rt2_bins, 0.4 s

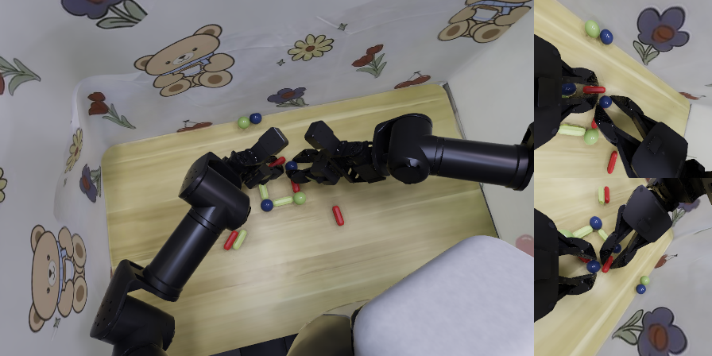R 416 2 24, 30 52 -80, 75 -65 -14, 34. L 436 40 17, 21 -51 -83, -93 -37 0, 18. Camera 197 125 956, 21 -5 -98, -22 -97 0

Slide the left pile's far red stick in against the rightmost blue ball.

0 128 128 128 128 128 128 255 121 128 128 129 128 94 255
